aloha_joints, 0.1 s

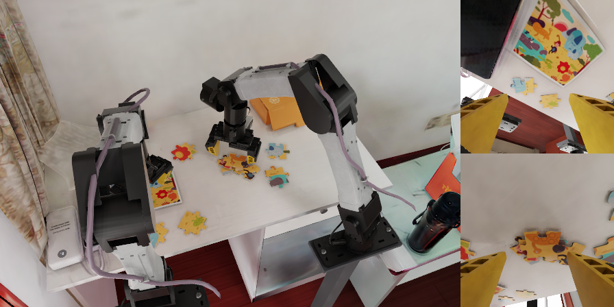R joints 28 121 88 -58 -3 64, 340 -49 31, -4 5 -100, -59 -81 -2, 86. L joints -8 87 60 -64 1 -45, 246 203 93, -2 -1 -100, 61 -79 -1, 90. Camera -301 187 852, 61 -21 -77, -33 -94 0
[-0.140, 1.526, 1.051, -1.119, 0.015, -0.790, 0.96, 0.487, 2.106, 1.531, -1.011, -0.051, 1.115, 0.92]

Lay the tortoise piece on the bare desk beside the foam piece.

[-0.140, 1.526, 1.051, -1.119, 0.015, -0.790, 0.97, 0.484, 2.136, 1.510, -1.002, -0.040, 1.112, 0.91]
